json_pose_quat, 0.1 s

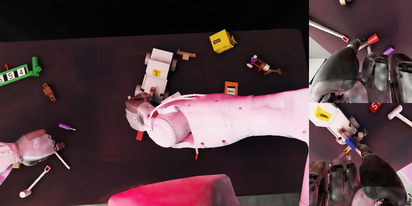R 397 32 108, 47 -19 -86, -36 -93 1, 35, tips -54 -66 200, -49 -110 200, -28 -75 101, -8 -76 93, 11 -84 84. L 312 362 14, 5 2 -100, 59 -80 1, 18, tips -46 81 193, -44 108 192, -28 79 97, -7 80 91, 12 87 82. Camera 240 24 946, 20 -2 -98, -11 -99 0
{"right": {"position": [0.397, 0.032, 0.108], "rotation": [0.052, 0.949, -0.174, 0.256], "gripper": 0.035, "thumb": [-0.054, -0.066, 0.200], "index": [-0.049, -0.110, 0.200], "middle": [-0.028, -0.075, 0.101], "ring": [-0.008, -0.076, 0.093], "little": [0.011, -0.084, 0.084]}, "left": {"position": [0.312, 0.362, 0.014], "rotation": [0.002, -0.950, -0.313, -0.025], "gripper": 0.018, "thumb": [-0.046, 0.081, 0.193], "index": [-0.044, 0.108, 0.192], "middle": [-0.028, 0.079, 0.097], "ring": [-0.007, 0.080, 0.091], "little": [0.012, 0.087, 0.082]}}

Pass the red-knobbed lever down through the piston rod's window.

{"right": {"gripper": 0.037, "thumb": [-0.053, -0.067, 0.200]}, "left": {"position": [0.310, 0.363, 0.011], "gripper": 0.013, "thumb": [-0.045, 0.084, 0.192], "index": [-0.044, 0.106, 0.191], "middle": [-0.028, 0.079, 0.096]}}
